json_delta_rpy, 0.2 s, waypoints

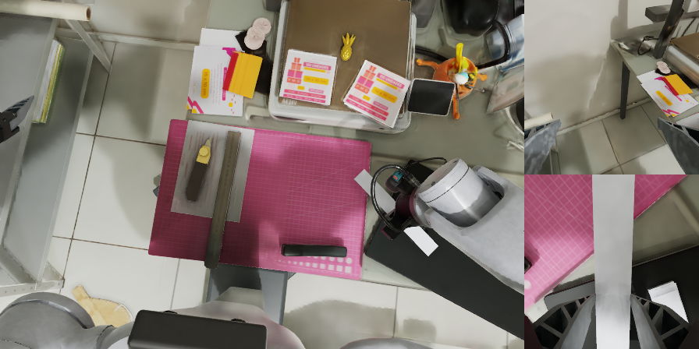R 261 -297 89, 4 5 -100, 76 -65 0, 28. L 357 396 280, 76 -30 -58, -38 -92 -2, 83. Camera 139 -43 947, 19 2 -98, 12 -99 0

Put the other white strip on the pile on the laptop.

{"right": {"position": {"x": -37.7, "y": -96.7, "z": 9.8}, "rotation": {"roll": -2.5, "pitch": 2.5, "yaw": 19.4}, "grip": 0.19}}
